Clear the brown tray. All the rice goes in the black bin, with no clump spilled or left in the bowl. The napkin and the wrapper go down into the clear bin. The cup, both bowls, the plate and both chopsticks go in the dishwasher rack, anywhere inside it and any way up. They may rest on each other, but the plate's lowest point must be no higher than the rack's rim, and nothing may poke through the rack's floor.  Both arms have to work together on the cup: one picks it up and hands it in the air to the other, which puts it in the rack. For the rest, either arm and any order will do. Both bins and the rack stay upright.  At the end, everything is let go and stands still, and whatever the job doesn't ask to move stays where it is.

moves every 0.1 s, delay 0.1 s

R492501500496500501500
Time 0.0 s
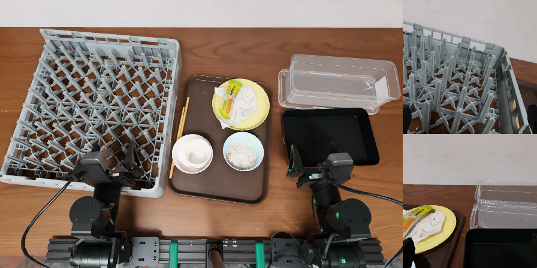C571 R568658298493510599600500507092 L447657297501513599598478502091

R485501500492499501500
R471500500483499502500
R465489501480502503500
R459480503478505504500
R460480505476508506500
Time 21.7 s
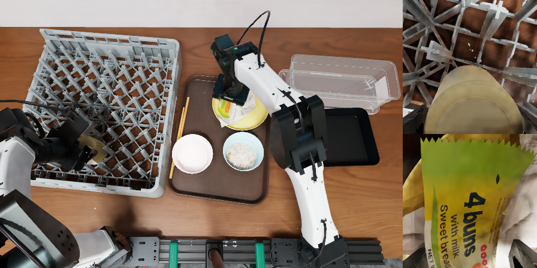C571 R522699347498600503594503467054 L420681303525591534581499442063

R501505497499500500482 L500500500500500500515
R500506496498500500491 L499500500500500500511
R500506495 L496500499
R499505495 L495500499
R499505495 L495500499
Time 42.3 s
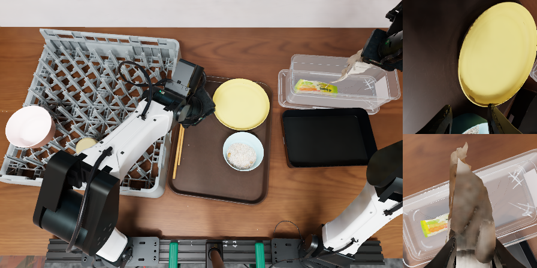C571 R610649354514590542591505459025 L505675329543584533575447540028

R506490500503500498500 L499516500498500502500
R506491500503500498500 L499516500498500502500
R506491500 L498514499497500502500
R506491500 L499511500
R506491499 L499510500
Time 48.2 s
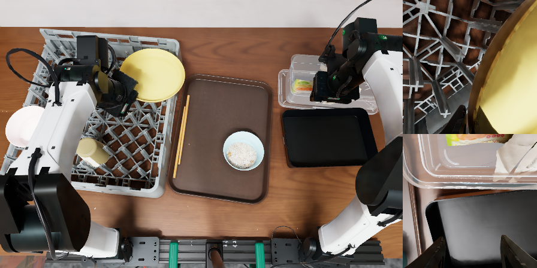C571 R579668331496600509600505495042 L451666334521591536549459577006

R428510446485475507500 L423491495508485501495
R434510449486477507500 L428490496508487501495
R439509452487479507500 L433491496507488501495
R454506461489485506500 L450492498506492501495
R466502469492489505500 L464493502505495501495
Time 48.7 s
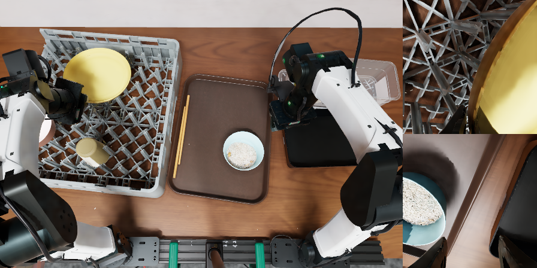C571 R552674313490599487596513526040 L419666331510589544529455585006

R481500480495494504500 L482492505505499501495
R491499484496497502500 L491489507505501501495
R496498487497499502500 L495487508505501501495
R497498488497499501500 L496487508505501502495
R496498489497499501500 L495487508505501502495
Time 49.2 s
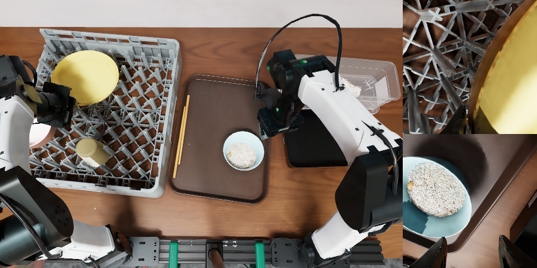C571 R546675309489598483594516531040 L413668330509589545525455586006

R497497489 L495487507505501502495
R496497490 L495487507505501502495
R496497490 L495487507505501502495
R496498490 L495487507505501502495
R496498490 L495487507505501502495
R496498490 L496488506504501501495
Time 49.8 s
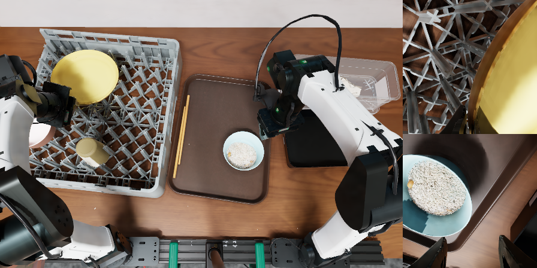C571 R546675308489598482594516531040 L413667330508589545526454585006

R496497490 L497490505503501501495
R497497490 L499493503
R497498492 L500496501
R498498493 L500496501
R498498493 L500496501
R498498493 L500496501
R498498493 L500496501
R498498493 L500496501
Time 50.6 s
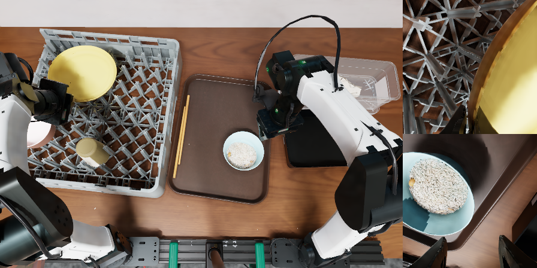C571 R546675308489598482593517531040 L412665331508588547527452584006

R498497494 L500497501
R499498497
R499499498
hold
hold
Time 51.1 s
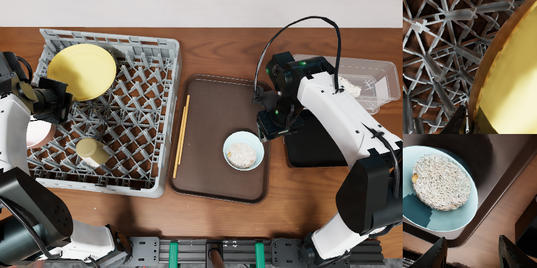C571 R545674306488597481593518532040 L412665332508587548527452583006

R499508498497500500500 L500509499497500499495
R499516498495500499500 L500519499495500498495
R497530497490500497500 L500529499492500497495
R496544497486500495500 L501536498490500497495
R496548496485501495500 L501533498492500497495
R497543498487501495500 L500528498493500498495
R497535500490502495500 L500519498495500500495
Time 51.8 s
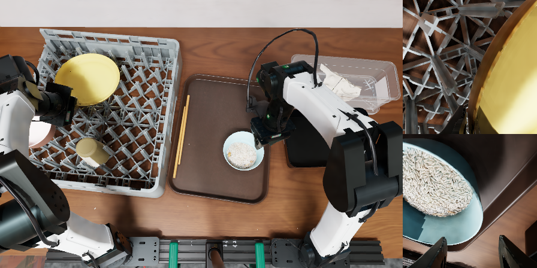C571 R544685304492594467593519530040 L412673332511590542525457587006

R496532501491501496500 L501517497495500500495
R496528505493501496500 L500517496495499500523
R495525508495501497500 L499516496495499500523
R496517510498502498500 L500515496496499500516
R497510510 L500512496497499501500
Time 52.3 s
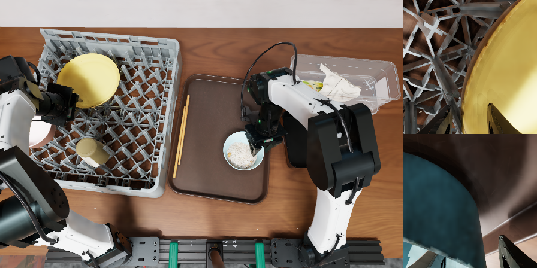C571 R543695301496589455594519528040 L412675332512591541525458587027

R497506510502502499461 L499503492497499501500
R498506510502501499461 L498494487496499500500
R498506509501501499485 L498473479496500501500
R499506509501501499495 L494450476499501503500
R499506509501501499495 L512450481500510510500
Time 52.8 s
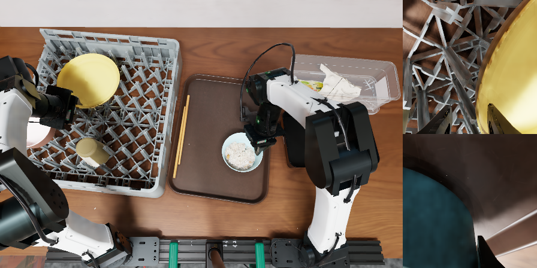C571 R543696302495589455594519527006 L413672327515593535524462590027

R499506509501501499495 L532462487500520516500
R500496509503501497495 L551486490495527519494
R500486509505501495495 L557501491491529521494
R501466508508500491495 L555508489490529523493
R502447508511500488495 L552511486489528524500
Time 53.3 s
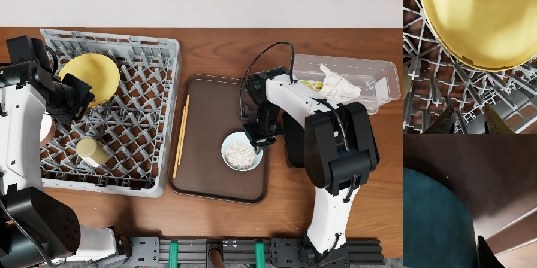C571 R543694302498589455595516527006 L431658325510594532555468577021

R507434514517501487495 L550511485489527525494
R514431517520503487495 L548510486490527526500
R537450518520507487495 L547509490492527526494
R556468519520510487495 L546508494492527526500
R571483517518512488495 L546509496492527526500
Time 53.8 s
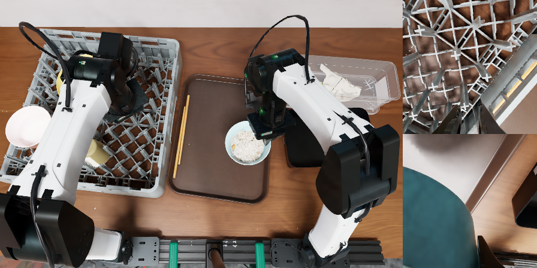C571 R546673304508595470597500526006 L458659321496598520588494547012

R580492514516514488495 L546509498493527526500
R580496510514513489495 L547508499494527526500
R579496509514511490495 L547507500495528526500
R578495508513510490495 L539520502498525526494
R577494507512509490495 L530533503501522527494
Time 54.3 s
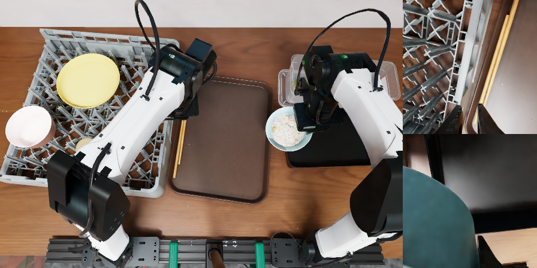C571 R576670310513599489599487502006 L483661319477596516597522508009

R576495506512509490495 L506548503505512525500
R576495505512509490495 L490556505509505522500
R574495504511509490495 L476551499507500520500
R572494503510509491495 L474542497505498518500
R557495501507507492495 L480526496504498514500
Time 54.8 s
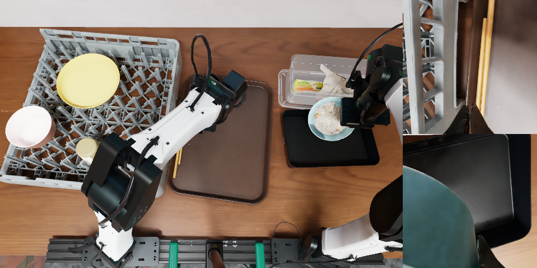C571 R605670315520598505596481482006 L489678321462589527591540495001

R544496500505505493495 L485515495503498511500
R527497501503502495495 L488511495501499509500
R516498501501501496495 L490511495501499508500
R510499500500501497495 L490511494500499508500
R510499500500501497495 L490511494500499507500
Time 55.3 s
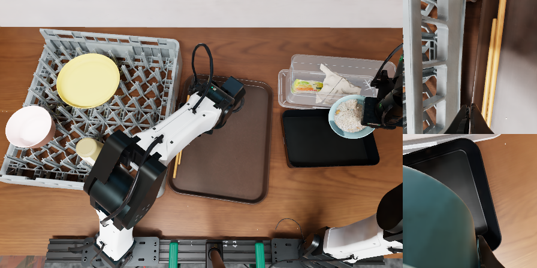C571 R617669316525596510595478476006 L487680322458586529590544497001

R510499501500501497495 L491511494500499507500
R510499501500501497495 L491512493500499507500
R509499501500501497495 L491512493500499507500
R510499500500501497495 L490511493500499507500
R510499501500501497495 L491511494500499507500
R509499501500502497495 L491511494500499507500
R510499500500502497495 L491511494500499507500
R510499501501502497495 L491511494500499507500
R510499501501502497495 L491511494500499507500
R509499500500502497495 L493509495500499506500
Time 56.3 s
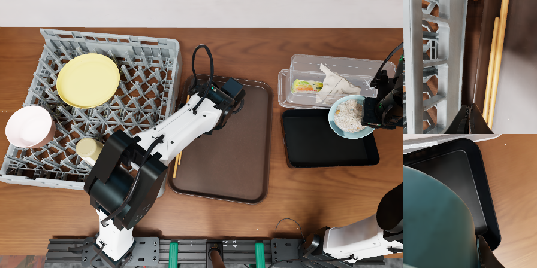C571 R617669316525596510595478477006 L486681321456585529589546498001

R509499500500502497495 L495506497500500504500
R509499500500502497495 L497502499
R509499500500502497495 L498501499
R509499500500502497495
R509499500500502497495 L499501499500500501505
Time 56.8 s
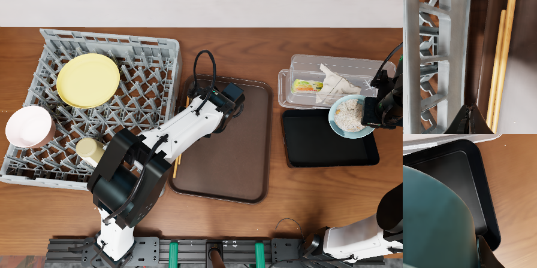C571 R617669316525596510595478477006 L485683320453583529587549498001

R509499500500502497495
R507499500
R505500501
R503500501
R503500501
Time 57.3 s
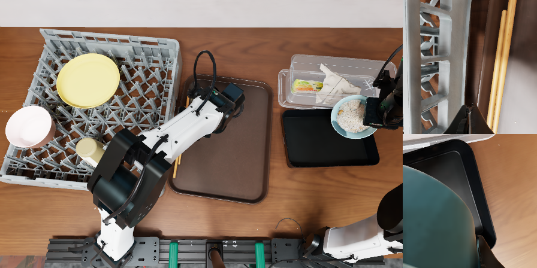C571 R618669315527596509594476476006 L485683320453583529587550498002

R503500501
R503501501505500494495 L494508500497499502500
R503503501510500488495 L489515500494499503500
R499504494513500483495 L484523501490499504500
R497500491516501479495 L481526501488499505500
R495496492517501477495 L485527502488499504500
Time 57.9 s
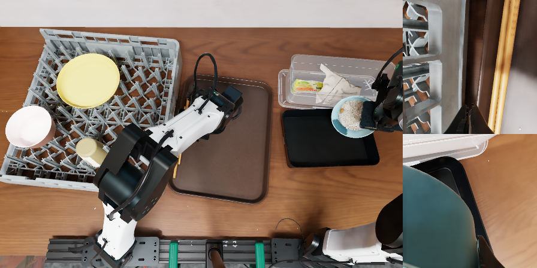C571 R620672317539589523590468471006 L482688320449582524584553496002

R495497489516502477495 L493525502490500502500
R497497487514502478495 L500520503492501500500
R498496487513503479495 L503517505494500498500
R498495488510503482495 L506513504495500497500
R498495488508502484495 L506510502495500496500
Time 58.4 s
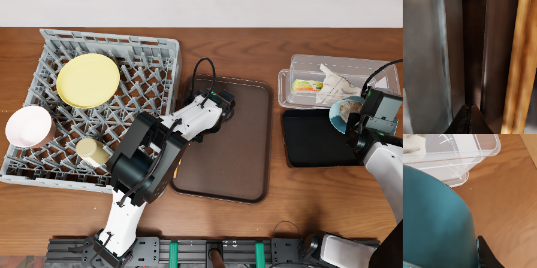C571 R619671317562565544578452460006 L478697320442580516579560491002

R499494489507502486495 L510508501496499494500
R498493490507502486495 L513508500496499493500
R497493491507501486495 L518509499496499491500
R497494491507501487495 L521509499496498490500
R497495490506502487495 L524510499496498489500
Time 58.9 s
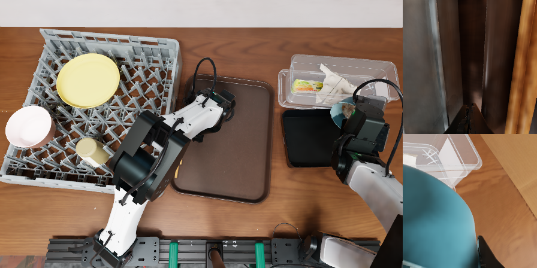C571 R618669316572545552569446452006 L478697320441579516579560490002

R497496490506502487495 L527511498496498488500
R496499490506502487495 L529511496496499487500
R496506489504502487495 L531512495496499487500
R495508489502501487495 L531510494496498486500
R495510489501501487495 L532509494495498485500
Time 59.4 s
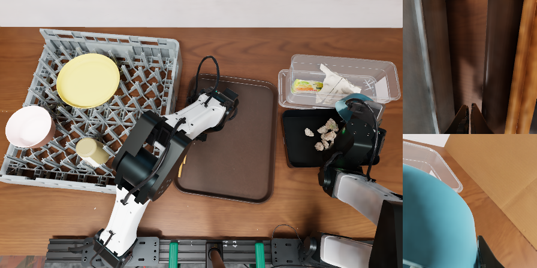C571 R618664315579520558558446439006 L481698321444581516581558489002

R495510489499501488495 L528495494494498482500
R494512490498501489495 L524481494494498478500
R495511492496501493495 L523468494496499472510
R496512495493500496495 L522455497499500467510
R497508496494500498495 L519455497504502464526
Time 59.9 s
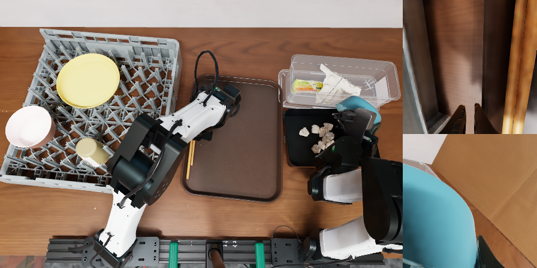C571 R617665314582504557549443434006 L487694319458590512590543489009

R497505496497500499495 L516462496506504463522
R497505497 L511472492505505468523
R497505497 L510477491503505473513
R496505497 L509483493501505482506
R496505497 L508486496500504488500
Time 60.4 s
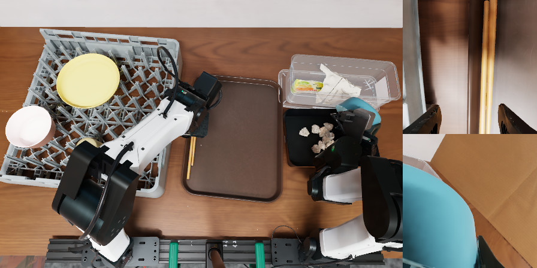C571 R617665313582504557548441435006 L491684318495597522599507491044

R496505497 L507489499500504492500
R496505497 L505488501501503494500
R496505498 L503488502502502495500
R497504498 L503488502502502495500
R498504498 L503488502502502495500
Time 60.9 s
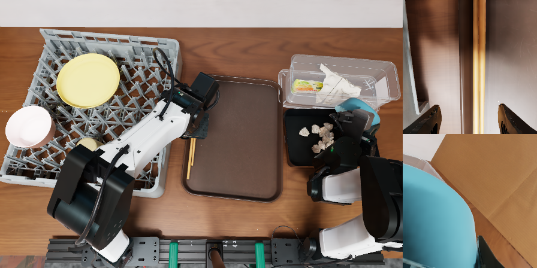C571 R617665313582504557548441435006 L492684317499598521599503489044

R498504498 L503488502502502495500
R498504498 L502488502502502495500
R498504498 L502488502502502495500
R498504498 L502489502502501496500
R498504498 L502491502501501496500
R498503499 L501491502501501497500
R498502499 L501491502501501497500
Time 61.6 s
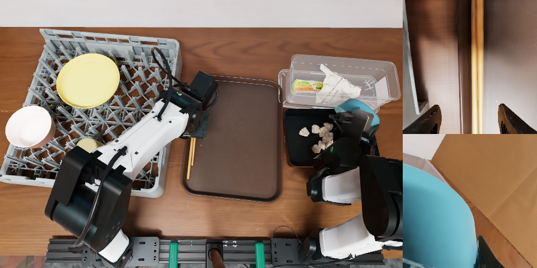C571 R616666313582505557548441435006 L492683317501598521599502489044

R498502499 L501491502501501497500
L502491502501501497500
L502491502501501497500
L501491502501501497500
L501491502501501497500
L501491502501501497500
L501491502501501497500
L501491502501501497500
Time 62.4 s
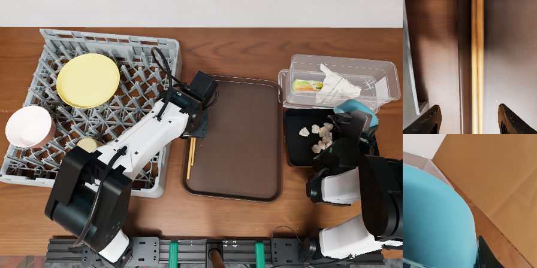C571 R616666312582505557548440436006 L492683317501598521599501489044

L502491502502501497500
L502493501
L501496501
hold
hold
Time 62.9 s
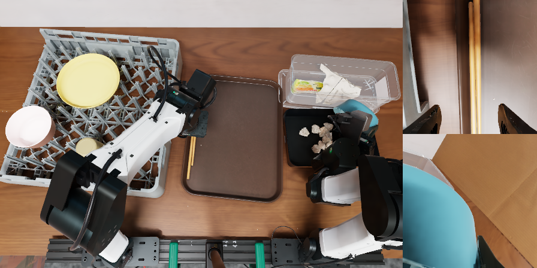C571 R616666312582505557548440436006 L492681318504597522599499488044

hold
R501499501496500504495 L502504501500499506492
R503499502492500509495 L503508501500498512492
R504488505494500513495 L504513502500496520484
R506475513501501516495 L507517505501495526488
R507472517503501518495 L506519507503493529482
R507473517503501519495 L504518510505492530487
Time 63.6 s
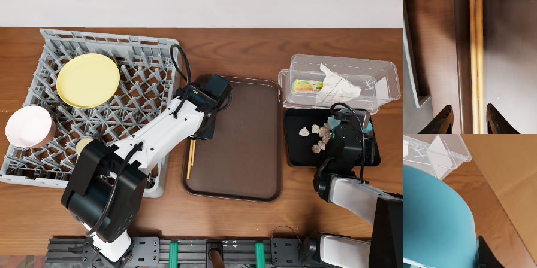C571 R616672310580532551557431454006 L494685316486597518598517487023

R506473517503501519495 L503517511506492529487
R505473518502501519495 L502516512507493528493
R504473518500501520495 L499515512506495521500
R504472517498501522495 L496514511505496514500
R504472517497502523495 L493513510503498509500
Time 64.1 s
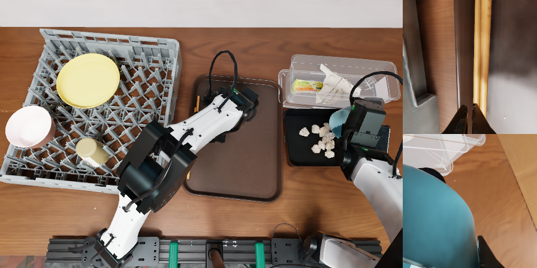C571 R618670311570559540571439464006 L495691317454588516588547492003

R503474518495502524495 L492513508500499508500
R502478517493502525495 L492515507499499507500
R502479516492502525495 L490517507498499507500
R502479516492502525495 L490516506497500507500
R501479515491502525495 L491515506497501507500
